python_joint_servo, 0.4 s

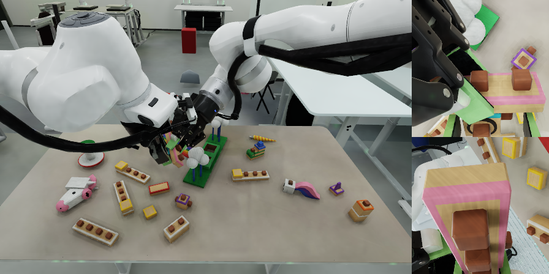R joints 15 21 19 -99 49 94 -21, 373 72 197, -64 56 -53, 31 -45 -84, 32. L joints -38 -27 -4 -146 -1 138 35, 353 100 198, 24 -20 -95, -94 -31 -17, 53. Camera -69 1 584, 79 -2 -61, -1 -100 2
right.servo_j([0.254, 0.369, 0.333, -1.732, 0.863, 1.642, -0.372])
right.gripper.move(0.032)
left.servo_j([-0.656, -0.470, -0.078, -2.556, -0.018, 2.409, 0.611])
left.gripper.move(0.053)

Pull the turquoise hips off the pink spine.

right.gripper.move(0.000)
left.servo_j([-0.651, -0.424, -0.082, -2.564, -0.010, 2.465, 0.608])
left.gripper.move(0.052)
